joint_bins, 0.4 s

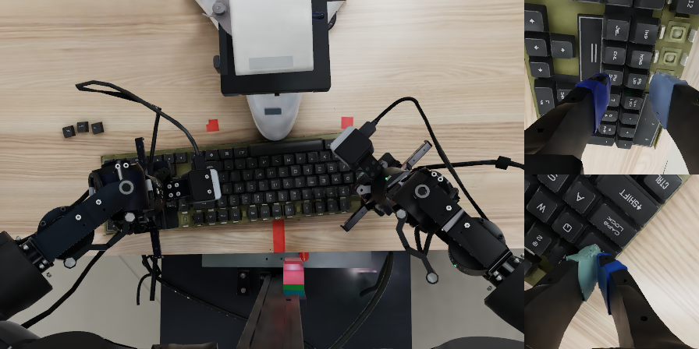R joints 6 45 -48 99 33 0 -46, 197 -135 39, 19 17 -97, 70 -71 1, 0. L joints -24 -54 63 104 -32 -26 63, 167 173 57, -3 -3 -100, -99 -16 3, 26. Camera 147 -7 853, 7 4 -100, -1 -100 -4

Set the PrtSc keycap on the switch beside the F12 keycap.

128 128 128 128 128 128 128 0 124 117 117 103 136 128 99 66
